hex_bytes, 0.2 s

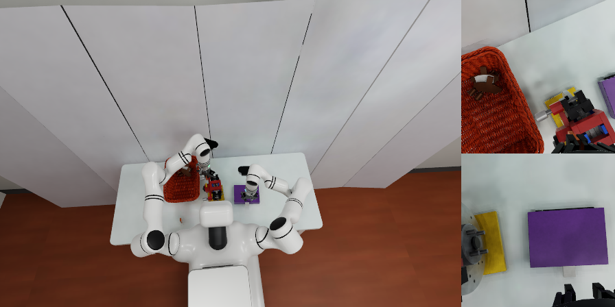R 99 1286 457, 0 100 4, 100 0 2, 29. L -123 1174 544, -1 100 6, 94 3 -33, 6. Camera 1420, 0 87 50, 100 0 0

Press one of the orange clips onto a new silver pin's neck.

80080080080080080083E9348708E581684E42AFFF
